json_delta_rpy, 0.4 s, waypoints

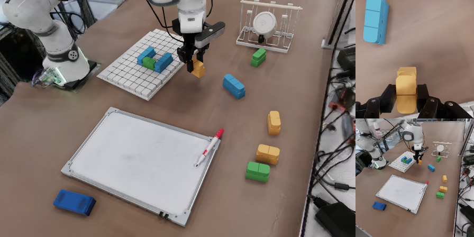R 544 110 102, -1 0 -100, -39 -92 1, 30. Camera 878 -592 740, -35 54 -77, 90 42 -11

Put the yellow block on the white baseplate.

{"arm": {"position": {"x": -199.3, "y": 48.0, "z": 22.2}, "rotation": {"roll": 0.5, "pitch": -0.3, "yaw": 5.3}, "grip": 0.00}}
